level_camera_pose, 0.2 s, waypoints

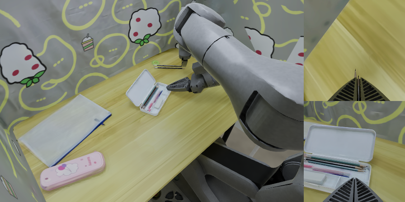R 91 696 743, -86 46 19, 22 0 98, 0. L 175 679 903, 5 94 33, -4 34 -94, 3. Camera 722, 1 73 68, 100 -1 0
R523674436414546519522500598000 L544670476505594533496534406003

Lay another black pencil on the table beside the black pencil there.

L544674475506594533496533406001
